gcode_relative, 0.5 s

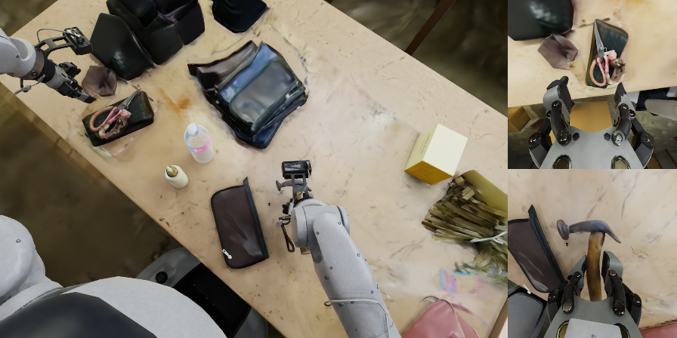R 418 11 68, 23 25 -94, 72 -69 0, 27. L 248 634 167, 26 -2 -97, -11 -99 -1, 77. Camera 240 11 891, 20 18 -96, 67 -74 0

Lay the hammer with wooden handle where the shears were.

T1 G91 G1 X13.8 Y10.2 Z-44.0 A-0.1 B-0.1 C-0.4 S7.2
T2 G91 G1 X0.0 Y0.0 Z0.0 A0.0 B0.0 C0.0 S77.6
